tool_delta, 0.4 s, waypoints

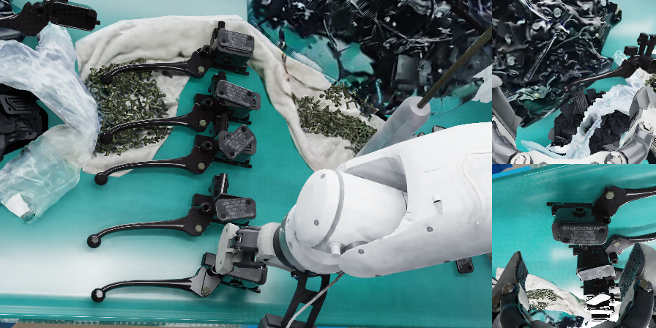R 311 758 160, 1 100 0, -99 1 16, 101. L -111 632 392, 2 59 80, 100 0 -2, 120. Camera 858, 34 88 34, 93 -36 0

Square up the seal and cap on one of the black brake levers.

R503501535499500501499
